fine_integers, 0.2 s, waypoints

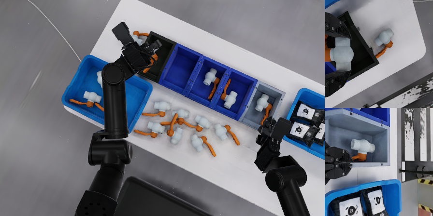R 593 -172 65, 71 1 -71, 1 -100 0, 3. L 619 384 134, 47 4 -88, 77 -50 39, 71. Camera 210 125 1410, 17 8 -98, 45 -89 0
59257,-17225,6541,-28965,-197,-11970,297,61915,38431,13371,24723,14407,6516,7075

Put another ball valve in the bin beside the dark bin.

59220,-17235,6542,-29017,-198,-11876,0,64149,29486,12371,20913,18660,5042,3033
